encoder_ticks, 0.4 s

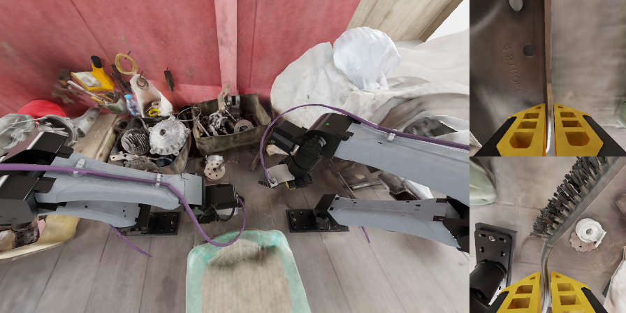R joints 45 65 51 -77 -3 -60, 105 -192 161, -5 2 -100, 96 26 -4, 5. L joints -83 87 42 -42 -5 5, 42 78 59, 9 -5 -99, -99 -4 -9, 4. Camera -81 -7 618, 54 0 -84, -2 -100 -1
2565,2792,2630,1174,2015,1367,5,1102,3033,2527,1569,1991,2103,4

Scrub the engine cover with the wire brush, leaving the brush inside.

2566,2785,2623,1135,2044,1387,0,1106,3060,2491,1577,1971,2094,0
